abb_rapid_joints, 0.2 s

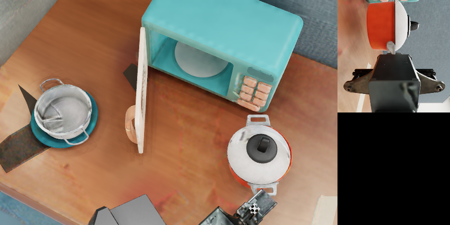R joints -27 25 61 -10 -86 -87, 301 -128 73, 95 -31 -2, 1 -4 100, 3. Camera 82 -108 768, 36 20 -91, 49 -87 0
MoveAbsJ [-27.4,25.3,60.8,-9.5,-86.4,-87.1], vmax, fine, tool0;
g_MoveTo 3.4;

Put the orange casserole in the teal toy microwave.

MoveAbsJ [-24.3,25.3,60.3,-11.9,-85.8,-88.3], vmax, fine, tool0;
g_MoveTo 0.0;
